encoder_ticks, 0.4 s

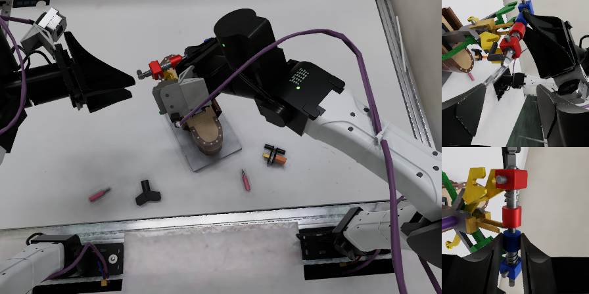R joints 44 84 78 -23 -11 -78, 329 8 290, 49 73 -47, 50 20 84, 21. L joints -4 70 62 -22 59 -46, 275 125 299, 38 -89 -25, -18 -34 92, 66. Camera -30 -28 804, 33 -1 -94, -7 -100 -1
2547,2999,2938,1784,1927,1161,21,2003,2848,2754,1796,2722,1520,66

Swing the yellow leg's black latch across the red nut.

2548,2992,2924,1790,1929,1160,0,2003,2848,2754,1796,2722,1520,67
